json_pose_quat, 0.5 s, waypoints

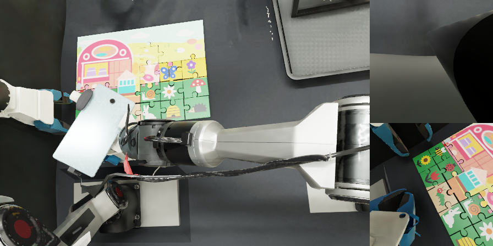R 131 262 35, 21 58 -79, 85 -51 -15, 0. L 209 365 38, 9 0 -100, 99 -4 9, 51. Camera 1 0 703, 23 14 -96, -9 -98 -16
{"right": {"position": [0.131, 0.262, 0.035], "rotation": [0.219, -0.834, -0.444, -0.244], "gripper": 0.000}, "left": {"position": [0.209, 0.365, 0.038], "rotation": [0.031, 0.720, 0.692, 0.035], "gripper": 0.051}}

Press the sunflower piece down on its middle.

{"right": {"position": [0.131, 0.261, 0.035]}, "left": {"position": [0.158, 0.456, 0.073], "rotation": [0.030, 0.551, 0.824, 0.128]}}
